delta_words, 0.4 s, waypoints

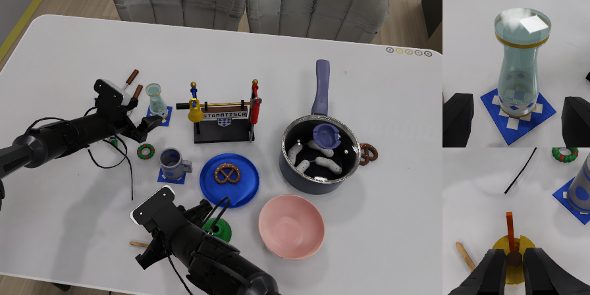R -113 622 190, -47 73 49, 73 1 68, 11. L -185 644 466, 56 51 65, 76 0 -66, 65. Camera 698, 0 87 50, 100 0 0

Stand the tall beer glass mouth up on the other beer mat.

R left 2 down 3 near 1 tipaway 0 close 11 L right 0 open 1
